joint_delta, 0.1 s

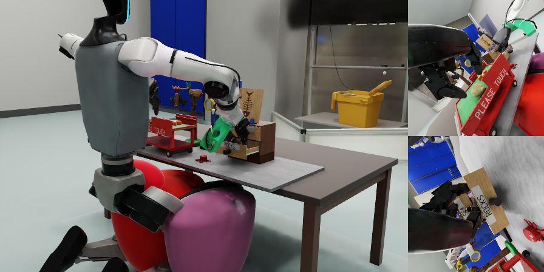R joints -57 -49 95 16 -58 9 -22, 368 -142 74, 64 -33 -69, 20 94 -26, 17, tips 5 74 131, 3 101 124, -42 41 60. L joints -55 99 -91 -21 46 -9 39, 245 192 158, 49 7 -87, -15 99 0, 51, tips 1 -54 132, -3 -115 128, -42 -40 59. Camera -521 -933 352, 66 72 -20, 74 -67 0

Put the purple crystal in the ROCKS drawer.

R500501500500500501500483i500500500 L500500500500500500500506t500499500i500500500
